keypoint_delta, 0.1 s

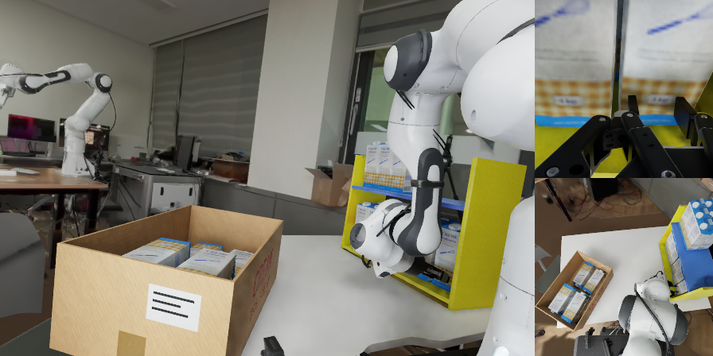R 569 293 844, 89 34 31, 34 -6 -94, 39. Camera 359, 1 7 100, 99 -12 0

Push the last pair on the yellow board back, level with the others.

R520500507500500504503496496
